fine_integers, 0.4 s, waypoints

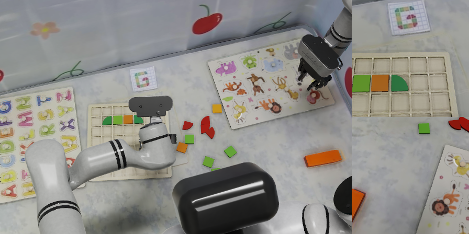R 374 -380 132, -6 16 -98, 94 35 0, 30. L 358 24 43, 34 -9 -94, -24 -97 0, 35. Camera -47 97 1212, 36 -11 -93, -28 -96 0
37441,-38026,13166,-17068,-24620,-1523,3019,35842,2356,4253,30262,-3738,5478,3481

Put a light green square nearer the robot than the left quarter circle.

37441,-38038,13168,-17069,-24619,-1526,3012,30443,-4489,4214,29882,-4201,6233,3594
